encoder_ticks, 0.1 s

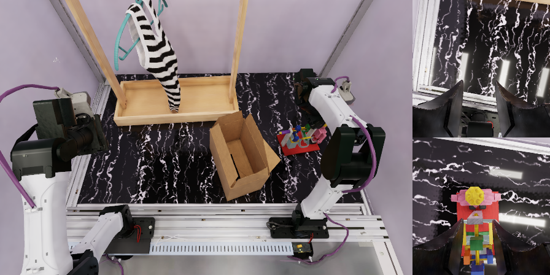R joints -1 103 86 -64 47 75, 362 -409 158, 11 -73 -68, -99 -16 1, 37. L joints 6 53 77 -71 -3 -3, 199 339 292, 68 13 -72, 19 -98 -1, 43. Camera -118 7 853, 51 2 -86, 0 -100 -2
2041,3220,3029,1322,2582,2904,37,2118,2646,2926,1239,2013,2018,43

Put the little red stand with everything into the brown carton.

2031,3217,2992,1371,2575,2872,37,2118,2646,2926,1239,2013,2018,44
